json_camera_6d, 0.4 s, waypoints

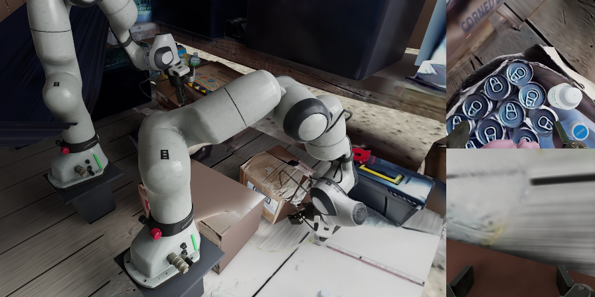R 313 270 1183, -33 20 92, -80 45 -39, 88. L -194 -224 1403, 20 78 60, 4 60 -80, 88. Camera 921, 0 -83 -56
{"right": {"position": [0.313, 0.270, 1.183], "rotation": [0.495, 0.869, -0.007, -0.803, 0.454, -0.386], "gripper": 0.088}, "left": {"position": [-0.194, -0.224, 1.403], "rotation": [0.980, -0.180, -0.088, 0.038, 0.602, -0.798], "gripper": 0.088}}

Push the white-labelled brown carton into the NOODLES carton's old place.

{"right": {"position": [0.257, 0.231, 1.234], "rotation": [0.485, 0.874, 0.037, -0.789, 0.455, -0.412], "gripper": 0.088}, "left": {"position": [-0.194, -0.224, 1.403], "rotation": [0.980, -0.180, -0.088, 0.039, 0.602, -0.798], "gripper": 0.088}}
